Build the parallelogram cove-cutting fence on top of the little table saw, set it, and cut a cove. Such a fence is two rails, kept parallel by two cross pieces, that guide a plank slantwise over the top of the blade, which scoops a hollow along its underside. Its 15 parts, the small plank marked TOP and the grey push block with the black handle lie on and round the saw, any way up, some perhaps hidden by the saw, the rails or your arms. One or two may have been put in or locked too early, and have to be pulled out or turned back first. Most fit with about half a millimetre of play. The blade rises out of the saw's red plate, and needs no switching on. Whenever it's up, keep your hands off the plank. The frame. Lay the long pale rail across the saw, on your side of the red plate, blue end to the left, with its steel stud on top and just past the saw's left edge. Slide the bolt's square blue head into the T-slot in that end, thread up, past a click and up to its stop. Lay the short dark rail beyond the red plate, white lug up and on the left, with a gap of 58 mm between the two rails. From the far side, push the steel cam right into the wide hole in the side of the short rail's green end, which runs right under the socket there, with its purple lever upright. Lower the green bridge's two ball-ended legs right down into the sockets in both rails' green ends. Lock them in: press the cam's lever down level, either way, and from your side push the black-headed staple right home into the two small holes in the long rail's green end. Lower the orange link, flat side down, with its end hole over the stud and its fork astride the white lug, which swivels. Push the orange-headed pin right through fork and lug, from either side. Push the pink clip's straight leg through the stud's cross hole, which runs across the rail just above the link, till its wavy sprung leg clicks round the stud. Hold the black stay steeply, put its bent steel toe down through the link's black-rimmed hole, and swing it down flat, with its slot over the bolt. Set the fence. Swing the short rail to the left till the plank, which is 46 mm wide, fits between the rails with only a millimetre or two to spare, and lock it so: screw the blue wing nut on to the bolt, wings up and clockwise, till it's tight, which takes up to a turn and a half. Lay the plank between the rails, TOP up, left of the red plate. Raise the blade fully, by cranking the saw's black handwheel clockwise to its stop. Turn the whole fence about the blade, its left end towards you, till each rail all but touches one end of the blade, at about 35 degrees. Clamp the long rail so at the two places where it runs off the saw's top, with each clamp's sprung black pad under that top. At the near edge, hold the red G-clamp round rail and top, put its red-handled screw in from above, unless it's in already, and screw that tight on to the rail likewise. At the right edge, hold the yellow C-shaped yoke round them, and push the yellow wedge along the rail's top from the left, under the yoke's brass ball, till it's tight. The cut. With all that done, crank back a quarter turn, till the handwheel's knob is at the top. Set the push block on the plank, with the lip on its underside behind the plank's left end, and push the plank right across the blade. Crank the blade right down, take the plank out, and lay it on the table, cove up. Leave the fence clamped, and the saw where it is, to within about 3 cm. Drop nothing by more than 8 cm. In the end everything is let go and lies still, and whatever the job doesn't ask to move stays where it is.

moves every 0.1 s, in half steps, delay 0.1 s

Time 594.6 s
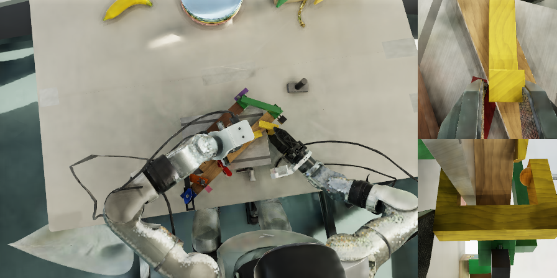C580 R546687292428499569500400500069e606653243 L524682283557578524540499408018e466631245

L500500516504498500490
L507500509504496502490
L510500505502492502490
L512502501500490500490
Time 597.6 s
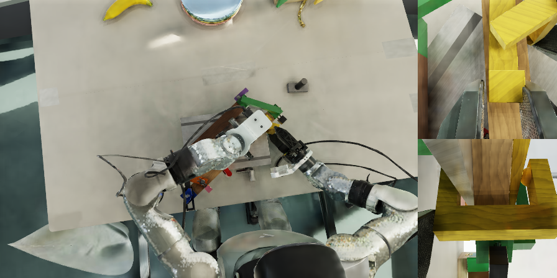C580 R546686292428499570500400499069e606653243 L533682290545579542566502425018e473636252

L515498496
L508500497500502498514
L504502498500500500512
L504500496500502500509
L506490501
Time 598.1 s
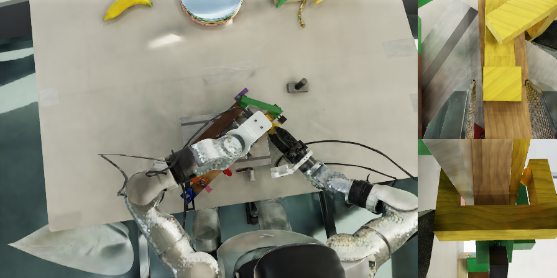C580 R546686292428499570500400499069e606653243 L533683289544580541566502425028e473636252

L508490501
L508490503
L508488501
L508488501
L508490501
L506490503
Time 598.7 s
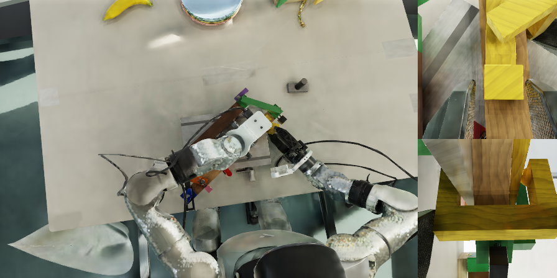C580 R546686292428499570500400499069e606653243 L533683289544580541566502425028e473636252

L504492502
L504496500
hold
hold
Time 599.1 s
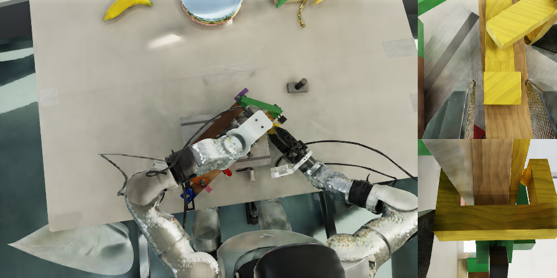C580 R546686292428499570500400499069e606653243 L533682290545579541566502425028e473636252

hold
R500502500500500500514
R500500500500500500512
R500500500500500500509
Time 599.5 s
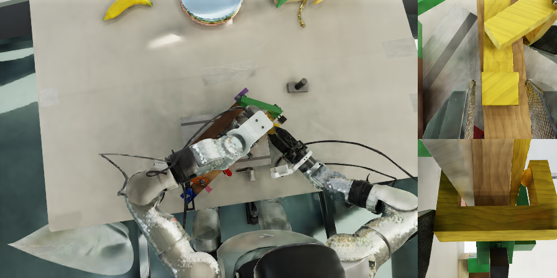C580 R545687292428500569501400501074e606653243 L534682290545579541566502425028e473636252

R509492509506504499500
R507492509506504499500
R505494507
R504496504
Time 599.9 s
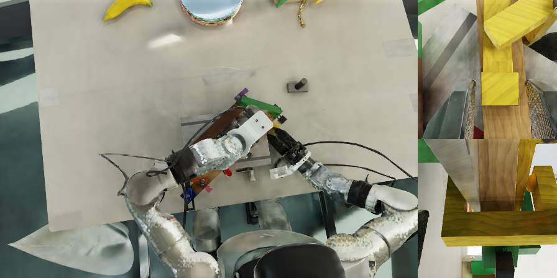C580 R545687292428500569500400500079e606654243 L534682289545579541566502425028e474636252

R502496502
hold
hold
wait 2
R500500500500500500460 L500500500500500500471
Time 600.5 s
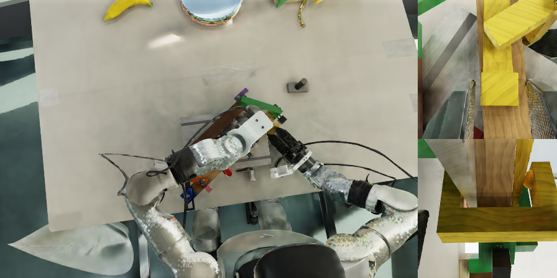C580 R546687292428499570500400499079e606654243 L534682290545579541566502425028e474636252

R500500500500500500460 L500500500500500500471
R500502500498500500460 L500500498498500498483
R500502500498500500460 L500500498498500498483
R500502500498500500460 L502500498498500498483
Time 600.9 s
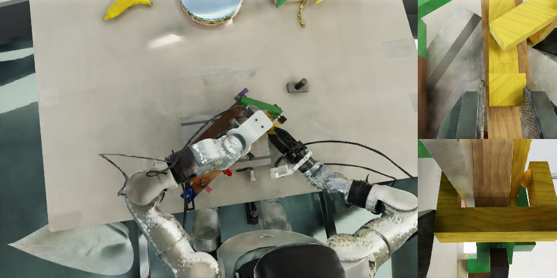C580 R546686292428499570501400499069e606654243 L533682290544579542566503425018e473636252

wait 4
L504500500
L506500503
L508498505
L507498507
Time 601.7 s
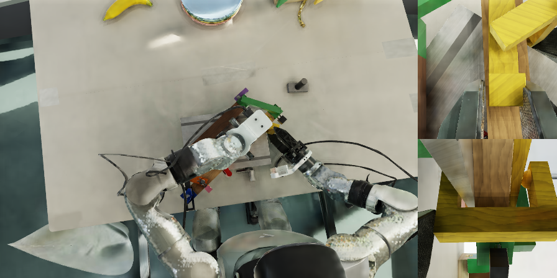C580 R546686292428499570500400499069e606653243 L533682290545579542566502425018e473636252

L511498507
L511496509e511516507
L509496507e510516505
R496502498 L510496505
